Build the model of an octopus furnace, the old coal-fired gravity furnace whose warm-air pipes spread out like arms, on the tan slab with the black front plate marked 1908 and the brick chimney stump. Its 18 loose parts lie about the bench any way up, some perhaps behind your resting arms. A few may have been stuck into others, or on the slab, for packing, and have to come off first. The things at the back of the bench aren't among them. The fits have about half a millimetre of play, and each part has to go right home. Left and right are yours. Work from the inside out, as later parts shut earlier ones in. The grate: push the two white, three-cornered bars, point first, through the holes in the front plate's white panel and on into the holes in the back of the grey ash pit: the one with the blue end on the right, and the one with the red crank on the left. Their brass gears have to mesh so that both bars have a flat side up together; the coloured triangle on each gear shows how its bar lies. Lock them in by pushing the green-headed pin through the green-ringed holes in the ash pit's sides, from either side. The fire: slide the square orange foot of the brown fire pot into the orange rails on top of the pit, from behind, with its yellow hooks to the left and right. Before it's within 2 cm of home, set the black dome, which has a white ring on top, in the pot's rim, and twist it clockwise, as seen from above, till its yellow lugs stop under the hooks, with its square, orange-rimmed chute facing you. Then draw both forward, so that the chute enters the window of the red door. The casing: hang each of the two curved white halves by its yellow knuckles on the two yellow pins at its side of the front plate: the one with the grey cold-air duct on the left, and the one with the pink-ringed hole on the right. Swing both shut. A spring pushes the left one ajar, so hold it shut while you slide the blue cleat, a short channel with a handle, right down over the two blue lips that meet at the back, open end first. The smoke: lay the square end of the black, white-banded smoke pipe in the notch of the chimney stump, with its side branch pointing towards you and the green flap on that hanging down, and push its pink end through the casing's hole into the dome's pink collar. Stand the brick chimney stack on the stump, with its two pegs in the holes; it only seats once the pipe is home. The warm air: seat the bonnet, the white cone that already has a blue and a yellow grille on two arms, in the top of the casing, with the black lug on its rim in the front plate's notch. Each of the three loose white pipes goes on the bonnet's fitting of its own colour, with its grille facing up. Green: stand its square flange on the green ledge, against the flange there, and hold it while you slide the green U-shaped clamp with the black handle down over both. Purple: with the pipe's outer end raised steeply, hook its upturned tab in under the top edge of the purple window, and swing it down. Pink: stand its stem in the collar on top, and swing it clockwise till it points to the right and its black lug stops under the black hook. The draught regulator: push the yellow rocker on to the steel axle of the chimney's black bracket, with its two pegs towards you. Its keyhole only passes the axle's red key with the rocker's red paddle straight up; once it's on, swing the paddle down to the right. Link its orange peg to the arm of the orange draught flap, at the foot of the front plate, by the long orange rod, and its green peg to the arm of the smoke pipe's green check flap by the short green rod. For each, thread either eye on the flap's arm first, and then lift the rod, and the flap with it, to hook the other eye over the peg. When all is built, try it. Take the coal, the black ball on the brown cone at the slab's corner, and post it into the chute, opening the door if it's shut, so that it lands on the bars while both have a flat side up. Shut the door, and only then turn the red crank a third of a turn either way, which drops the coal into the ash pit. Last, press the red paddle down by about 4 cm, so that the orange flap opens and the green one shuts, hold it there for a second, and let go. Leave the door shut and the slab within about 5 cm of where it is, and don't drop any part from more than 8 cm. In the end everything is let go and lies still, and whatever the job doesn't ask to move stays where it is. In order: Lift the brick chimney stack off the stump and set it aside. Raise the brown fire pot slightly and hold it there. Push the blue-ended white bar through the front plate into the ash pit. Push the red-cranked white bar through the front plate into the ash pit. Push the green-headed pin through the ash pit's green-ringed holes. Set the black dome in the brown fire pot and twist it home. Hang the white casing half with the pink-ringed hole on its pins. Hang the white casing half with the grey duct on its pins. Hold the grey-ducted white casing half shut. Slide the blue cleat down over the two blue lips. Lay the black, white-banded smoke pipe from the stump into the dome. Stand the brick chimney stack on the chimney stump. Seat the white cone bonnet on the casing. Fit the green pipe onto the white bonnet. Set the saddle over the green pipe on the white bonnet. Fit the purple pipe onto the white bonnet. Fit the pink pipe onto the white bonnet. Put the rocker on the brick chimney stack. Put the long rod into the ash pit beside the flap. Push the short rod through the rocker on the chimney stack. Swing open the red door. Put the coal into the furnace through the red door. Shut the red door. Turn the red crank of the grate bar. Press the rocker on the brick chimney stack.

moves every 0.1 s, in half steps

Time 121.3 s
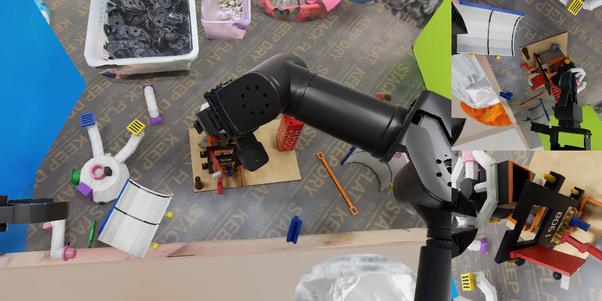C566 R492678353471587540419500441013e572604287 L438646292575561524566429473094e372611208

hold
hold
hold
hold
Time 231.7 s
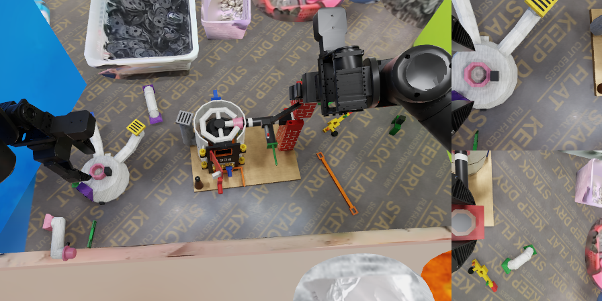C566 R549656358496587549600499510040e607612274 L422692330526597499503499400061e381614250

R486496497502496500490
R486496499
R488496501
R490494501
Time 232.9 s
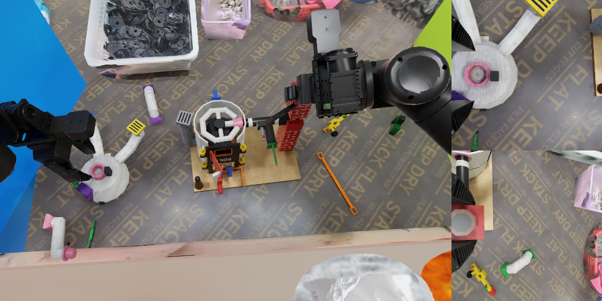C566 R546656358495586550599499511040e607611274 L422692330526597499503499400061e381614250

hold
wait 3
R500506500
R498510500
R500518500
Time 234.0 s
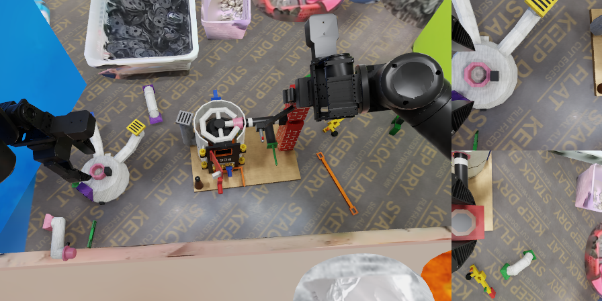C566 R546659358495586550599499511040e607612274 L422692330526597499503499400061e381614250

R502520498
R500520498
R500516498
R500512498
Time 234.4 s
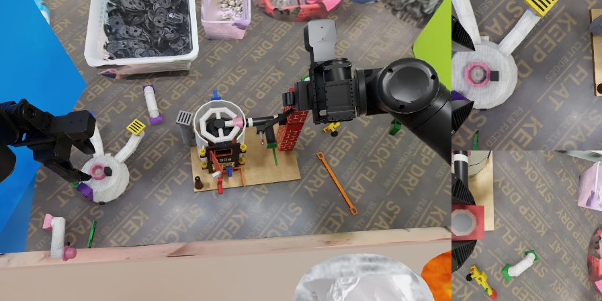C566 R546662358495586550599499511040e607613274 L422692330526597499503499400061e381614250

R500508498
R500504498
R500504498
R500504498
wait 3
R500502498498498500516
R500502498498498500516
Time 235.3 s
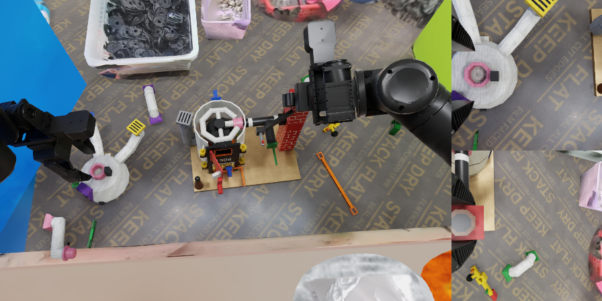C566 R546663358495587550599499512044e607613274 L422692330526597499503499400061e381614250

R500500500500500500515
R498500502500500500507
hold
hold
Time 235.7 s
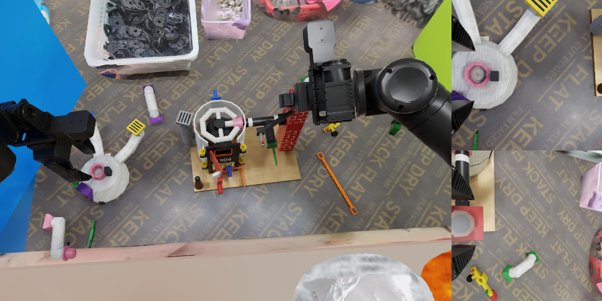C566 R546663358494587550599500512055e607613274 L422692330526597499503499400061e381614250

hold
hold
R502490494
R501482490
R505464480
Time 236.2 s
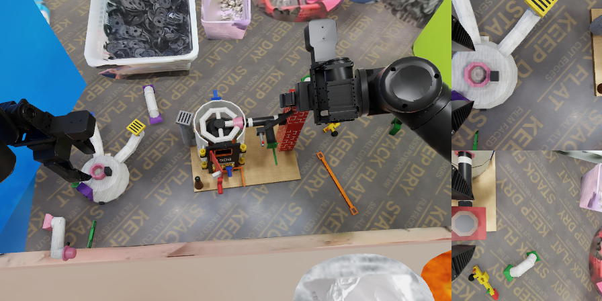C566 R546660357494587549599500512055e608612273 L422692330526597499503499400061e381614250

R504452474
R503464484
R500486496
hold
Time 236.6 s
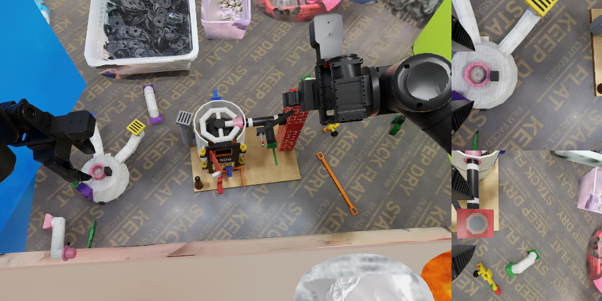C566 R546655354494587549599500512055e609610272 L422692330526597499503499400061e381614251

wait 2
L504508502
L508518501
L510528499
L508530499
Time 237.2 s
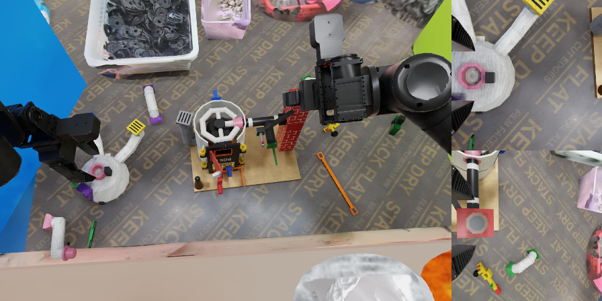C566 R547655354494587549599500512055e609610272 L424696331526597500503499400061e382615252

L506528498
L502518498
L502514498
L504514500
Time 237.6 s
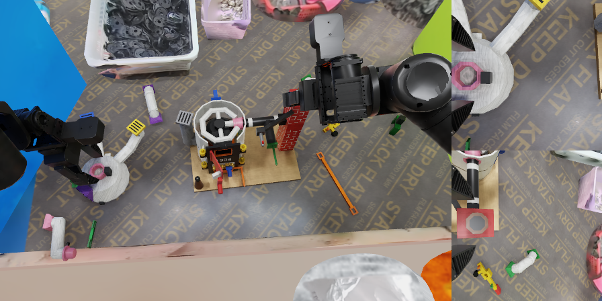C566 R546655354494587549599500512055e609610272 L425699331526597500503499400061e382616252

L504516500
L504516498
L504516498
L504514498
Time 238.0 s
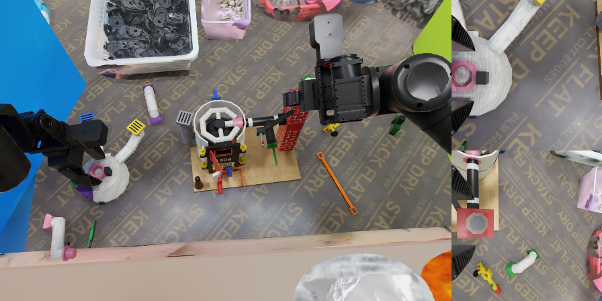C566 R546655354494587549599500512055e609610272 L426702330526597500503499400061e383616253

L502510498498500500460
L500504500498500500460
L500502500498500500460
L500502500500500500463
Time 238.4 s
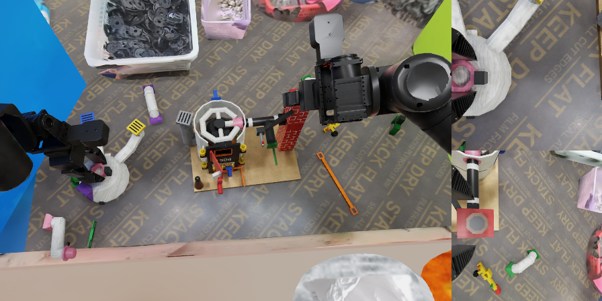C566 R546655354494587549599500512055e609610272 L426702331526597499503498400038e383616254

L500502500500500500463
L500502498500500500463
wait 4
R509480509502498500500 L504476500
R517460517506494502500 L508450501
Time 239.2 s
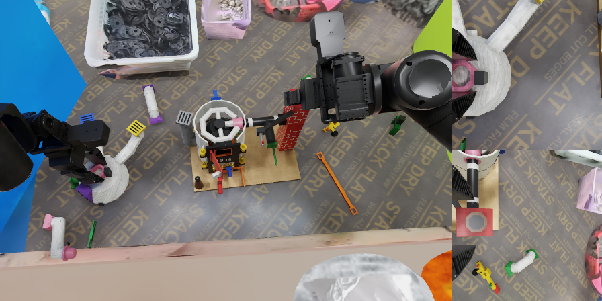C566 R547653355494586550599499514055e609609272 L426701329525597497503497400038e383616254

R534436534510488503500 L527412512
R551426547512484505500 L545390521504498500490
R557456551512486505500 L554398525
R553496547512486505500 L549416521
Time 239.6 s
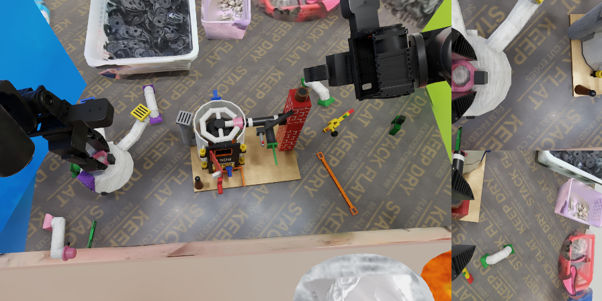C566 R554642362486582556597500524055e610605271 L433685332525597498504497400038e384611256

R549524541510486505500 L543428517504498498490
R534518524506492504500 L531448514e509492511
R527526520504492504495 L535450514e513494517
R530540528506488504495 L545450515
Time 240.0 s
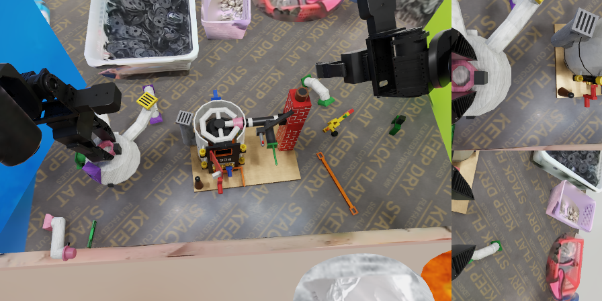C566 R562647370478577560594501534053e612609269 L440675334526597499505497400038e387608259

R542552529506488504500 L557438518
R525536516504492504500 L537452516
R523538515504494502500 L537456518504498500490
R525548522506490502500 L547456517
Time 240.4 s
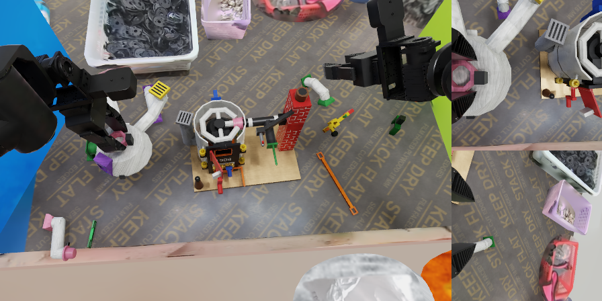C566 R567653375471573562591501540050e615613267 L449667336525597499506497400038e392604264

R536564524504490502500 L563444520504498500490
R525548512502494502500 L541458517
R525550510502496502500 L543460517
R525556516504492502500 L549458519
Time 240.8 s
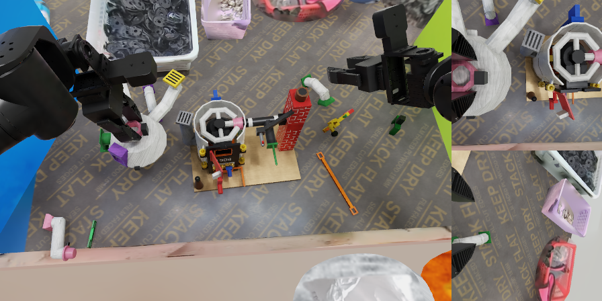C566 R571662380466569564589501546050e617617265 L459661339525597500507498400038e398601270

R531572518502492502500 L565448520
R523552511 L541460515502498498490
R520554507500498500500 L543464515e531494522
R517560509502496500500 L553464519502496498490e542494527
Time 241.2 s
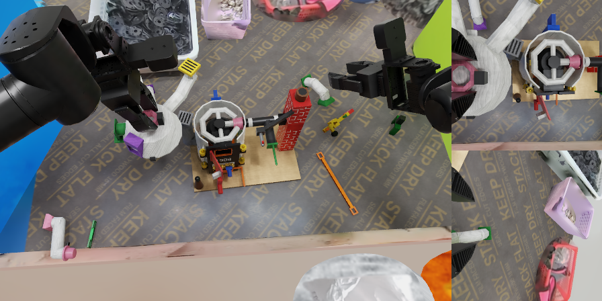C566 R575671383463567564587501550050e617621265 L468655342525597500508498400038e406598275

R522580507500496500500e496544498 L571458522
R516556503e496534498 L545468515
R510552505500498502500 L545470515504498500490
R513556511504496502500 L557468518
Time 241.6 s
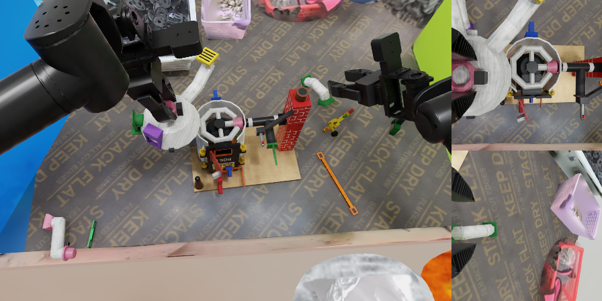C566 R577680385461566564586500552050e616626265 L477651344525597501510498400038e414596279

R518580507500496502500 L575464519502498498490
R516560501 L545472515
R514556503500498500500 L545488515
R515560509502496500500 L557498520502498500490
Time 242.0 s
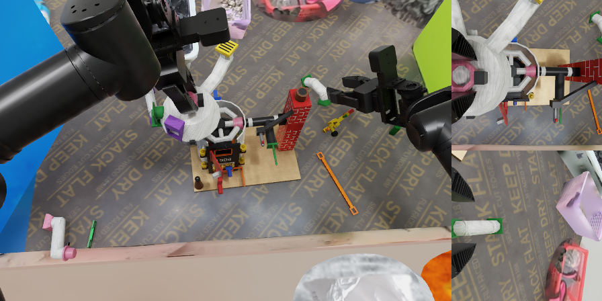C566 R579692387458564565584500554050e614632266 L490648348525597502511499401038e425595283

R518578505500496500500 L571504518502498500490
R516556503 L547500515
R512530497 L529510512
R506512496 L521518511
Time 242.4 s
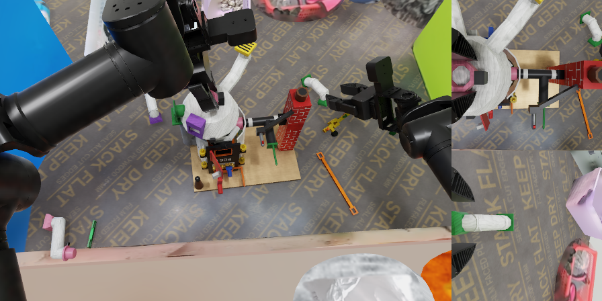C566 R581700388457563564583500556050e611635267 L499651350525597502512499401038e434596286

R504506496 L518522507
R504506496 L516514505e506520506
R504506496 L512510505e504518506
R504506496 L514508503
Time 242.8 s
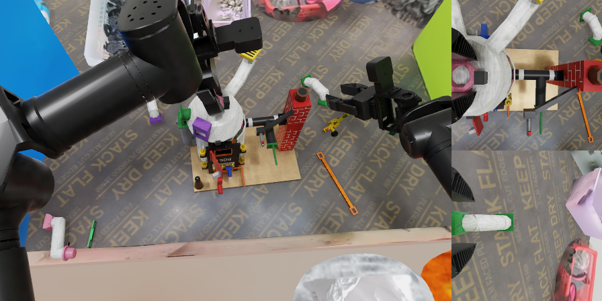C566 R581700388457563564583500556050e611636267 L501655351525597502512499401038e436600287

R502506498 L510504503
R502506498 L508502505
R502504498 L508500505
L508502503
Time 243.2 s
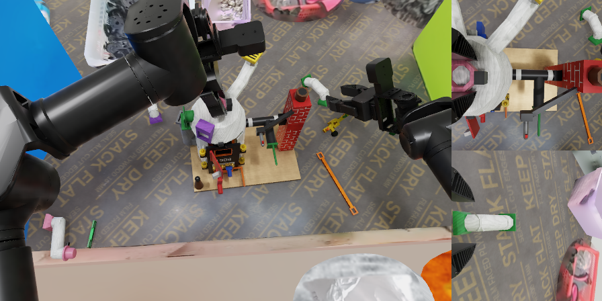C566 R582700388457564564583500555050e611636267 L502657351525597502512499401038e437601288

L508500503
L506498504
L504494504
L502490504
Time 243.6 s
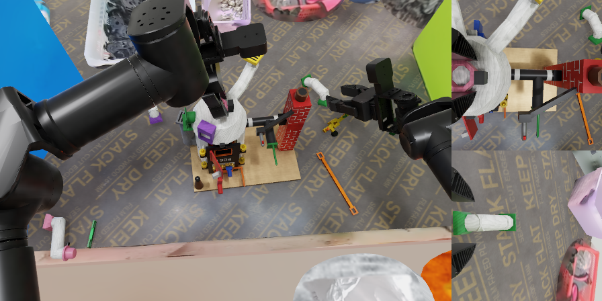C566 R582700388457564564583500555050e611636267 L503659351525597502512499401038e438602288

L502490504
L502490504
L502492502
L500494502
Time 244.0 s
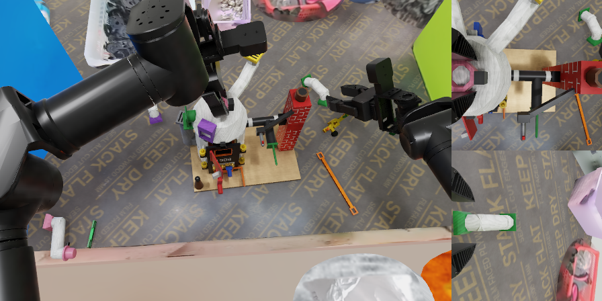C566 R582700388457564564583500555050e611636267 L503658352525597503512500401038e438602288

L500498500
hold
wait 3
L500504500502498500490
L500508502
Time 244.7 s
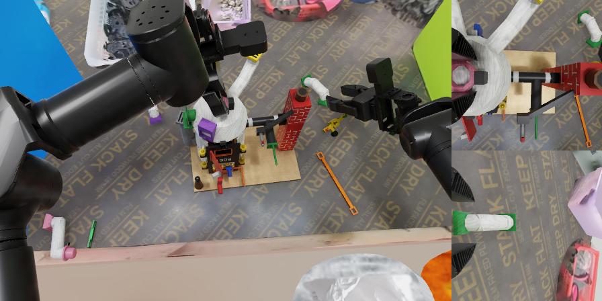C566 R582700388457564564583500556050e611636267 L504658352525597504512501401038e438602288

L502514498
L500516498
L500514498
L500514498
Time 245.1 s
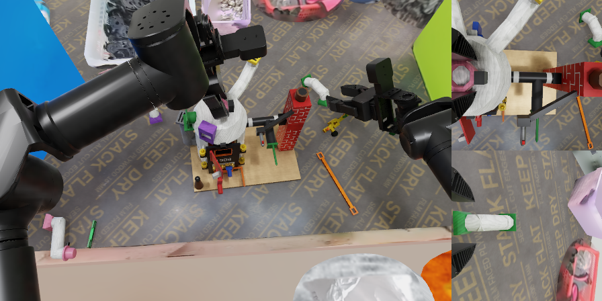C566 R582700388457564564583500556050e611636267 L504660352525597504513501401038e438603288

L500516498
L500514498
L500508498
L500504500
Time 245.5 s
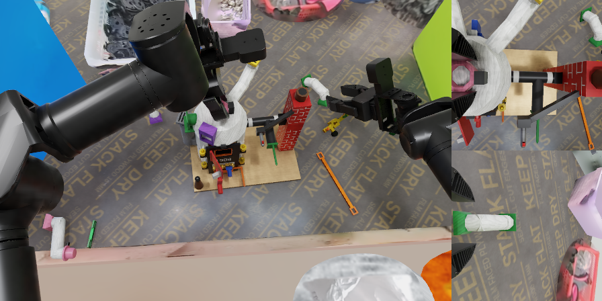C566 R582701388457564564583500556050e611636267 L504662352526597504512501401038e437604288

L500504500
L500504500
L500504500
L500504500
L500504500
L500504500
L500504500500500500516
L500504500500500500516
L500504500500500500515
L500504498498500500507
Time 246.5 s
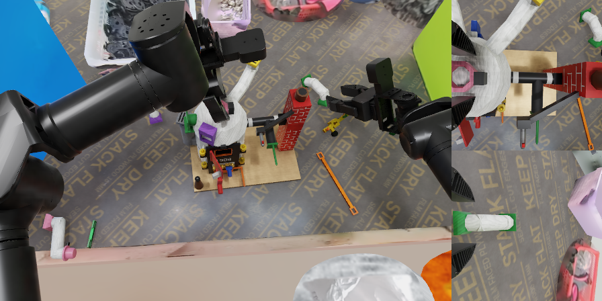C566 R582701388457564564583500556050e611636267 L504662352526597504513501401051e437604288

L500504498
hold
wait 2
L496490498
L494480498
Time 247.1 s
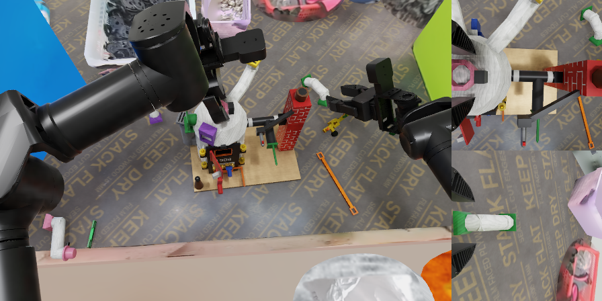C566 R582701388457564564583500556050e611636267 L504661352526597503512500401053e437604288

L488458501
L484444499
L488460503
L494486504
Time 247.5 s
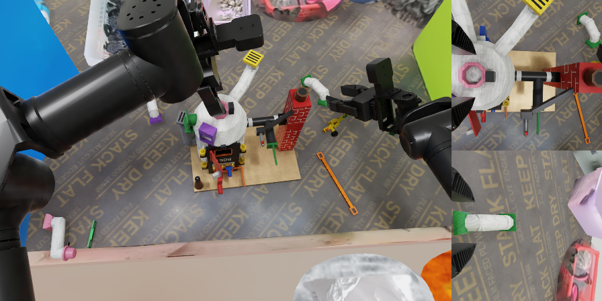C566 R582701388457564564583500556050e611636267 L502654351526597504512500401053e436600287

hold
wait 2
R496506506
R493512512
R485520519
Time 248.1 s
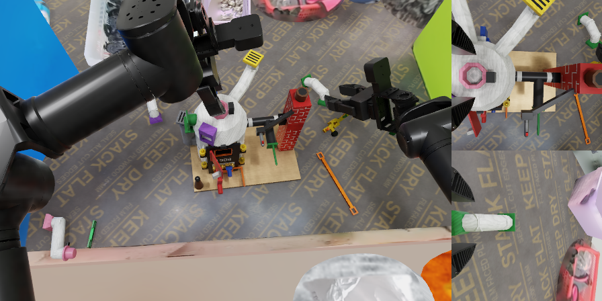C566 R581701389457564564583500556050e610636268 L501654351526597504512500401053e436600287

R487522521
R489520519
R497512510
R497510508
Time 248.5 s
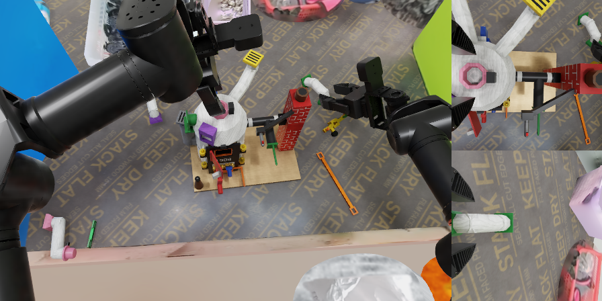C566 R579705392457564564583500556050e604638272 L501654352526597504513500401053e436600287

R497510508
R493510508
R495508508
R495508508
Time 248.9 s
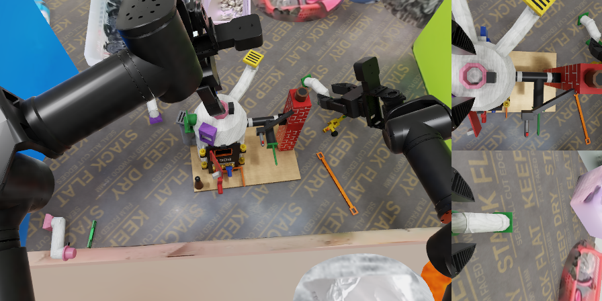C566 R577707394457564564583500556050e601639273 L501654352526597504513500401053e436600287

R495508510
R497508508
R498502506500500498460
R500500502500500498460
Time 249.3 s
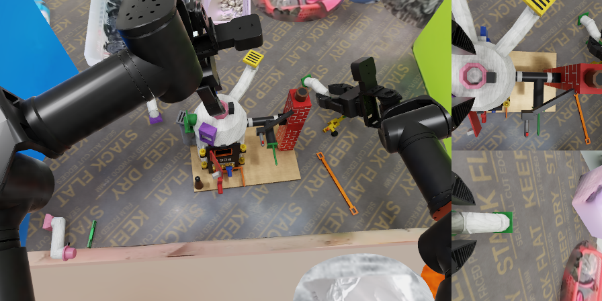C566 R577708395457564564583500556043e598640275 L501654352526597504513500401053e436600287

R500496502500500500460
R500496502500500500475
R500496502500500500475
R500496504500500500475
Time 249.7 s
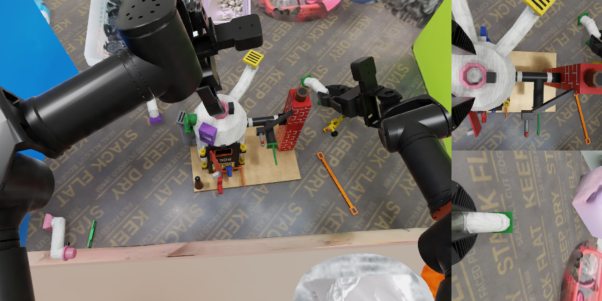C566 R577708395457564564583500556026e598639275 L501654352526597504513500401053e436600287

R500496502
R498498502
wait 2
R498474498 L500498498498496492500
R498448494500502502490 L500496496495492484500
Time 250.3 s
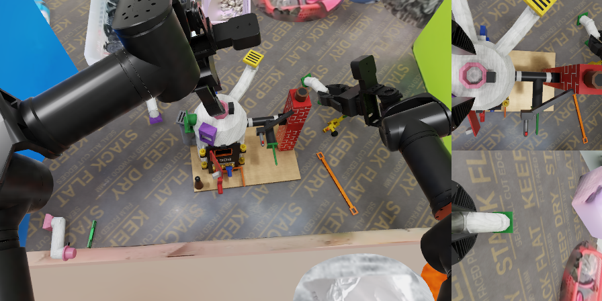C566 R577706394458565563583500555026e600638274 L501654351529596503514499401053e435601287

R491426491502502506490 L500494494493490480500
R483424487503502510490 L503492490493490478500
R479424483503500510490 L503492490493488478500
R485450489502500506490 L502494494495492486500
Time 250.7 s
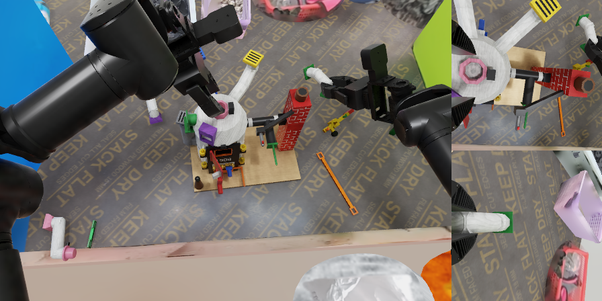C566 R575694392456562565584504554026e608634270 L501653350541591501521492403053e429604287

R485450487502502508490 L501494492495494486500
R481442479501502510490 L501490488495490480500
R481428477503502512490 L497488488493488476500
R485450487502502508490e517502483 L501492490495494484500
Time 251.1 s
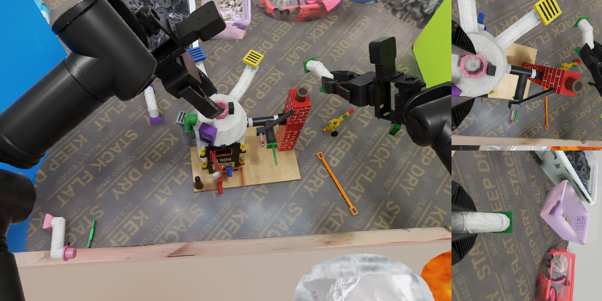C566 R572681388453558566585509552026e614631265 L500651348552585501526484405053e424610286

R485452487502502508490e515504483 L501492490495494486500
R481444479503502512490 L501488486493490482500
R480428475503502514490 L497486488493488478500
R489456485501502508490 L499490490495492484500e475510492
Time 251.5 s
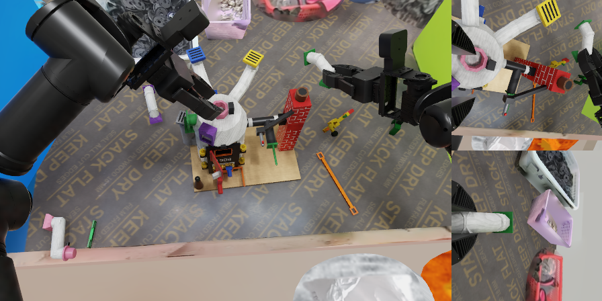C566 R569670384450554568585514551026e618630262 L500650346562578500530476408053e419615284

R487456485502502508490 L499492490495492484500e475508490
R483442479503502510490 L496488492495490482500
R483428477503502512490 L495488488493488480500
R487454485502502508490 L499492490495494486500
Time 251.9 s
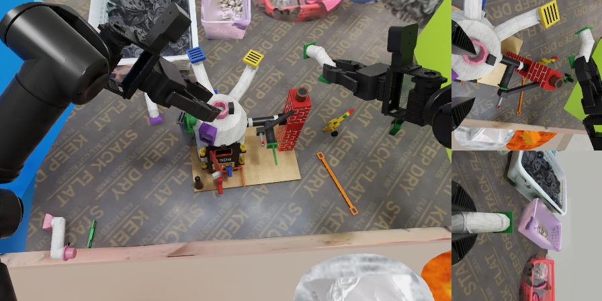C566 R566660381448550569585519549026e621628259 L500648344571571502534469411053e414619282

R485450485502502508490 L499490490495494484500
R481442477501504512490 L499488488495490480500
R478430475503504516490e511506483 L495488486493488478500e467524480
R487454485503502510490e505510490 L499492490495494486500e473504484
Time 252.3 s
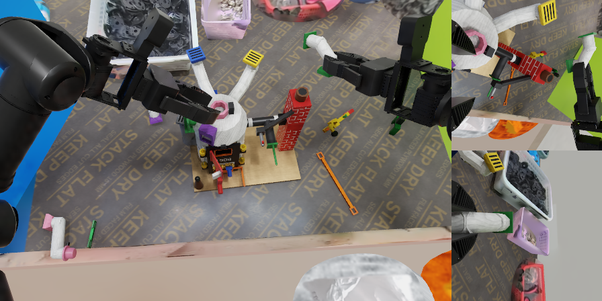C566 R562649377446545571584526548026e623627256 L499646342579561504534461415053e410625279

R479462479503502514490 L494494494495492488500
R470454472503506520490 L497488488493490482500
R466444466503506522490 L493488488493488478500
R479466477503502512490 L498492492497492486500
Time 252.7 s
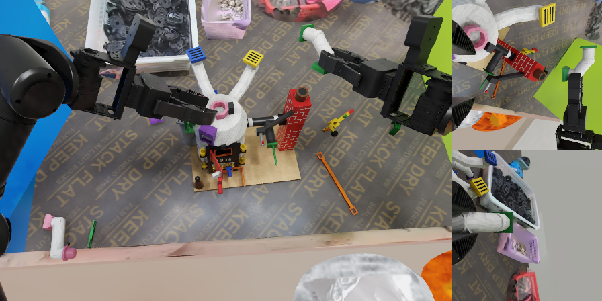C566 R557639372443537574582535545026e625629252 L499644340585552507535453419053e405629276

R477466477503504514490 L497492490495492486500e473510478
R470456472503508522490 L499486486493490480500e466514472
R462448464504506524490 L491494489493488480500
R462452462504506524490 L497494486493488478500
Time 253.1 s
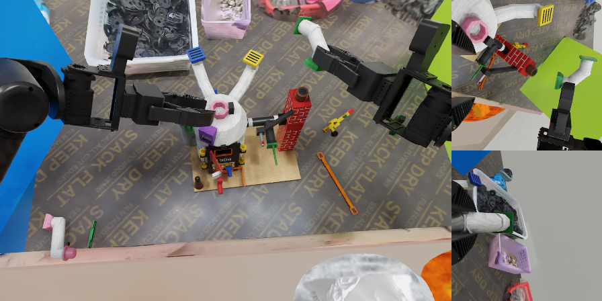C566 R551630366443526578578546542026e627630248 L498642338591540512534445424053e399633270

R462450462505506524490 L495490486493488478500
R460452462504506524490e503522484 L495492484493488478500
R460452462504506526490e499526488 L495490484493488476500
R455450461504506528490 L495490482491488477500
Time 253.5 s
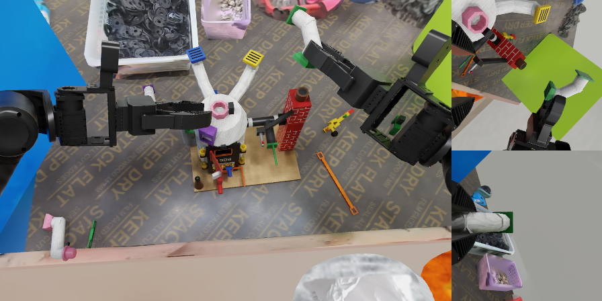C566 R543619359444514582571558539026e628633245 L497639336595526518531435431053e394640262

R460462464504504524490 L495492486491488481500
R456464463506504526490 L497490484493488476500
R453464461504508530490 L497486480492486472500
R460476466502504524490 L497494482493490480500
